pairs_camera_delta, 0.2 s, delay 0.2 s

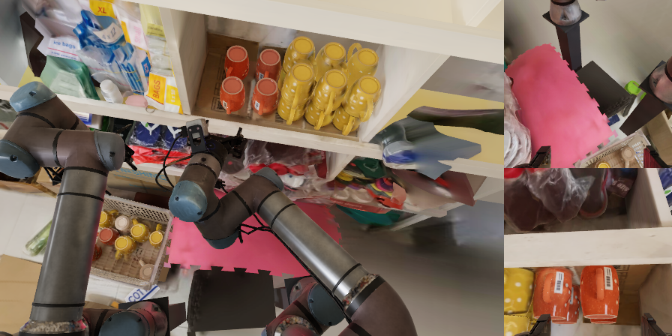R -77 -113 907, 18 -62 76, -97 -25 3, 87. L -352 36 898, 31 59 75, -63 72 -30, 87. Camera 937, 6 -34 -94

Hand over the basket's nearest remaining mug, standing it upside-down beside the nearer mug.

done
